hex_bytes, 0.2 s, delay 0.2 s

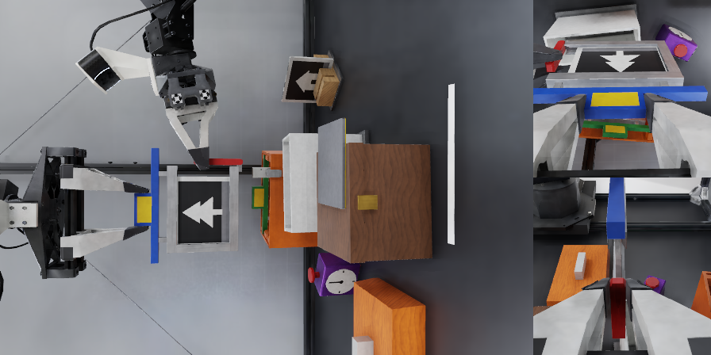R -465 4 15, 0 19 -98, -100 -2 0, 10. L -462 -77 -48, -1 100 -1, 1 -1 -100, 40. Camera 227, -98 17 -2, 17 98 0

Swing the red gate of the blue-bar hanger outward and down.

7A27F77657FB7FB7F9F4D8097FC7FE800800800FFF
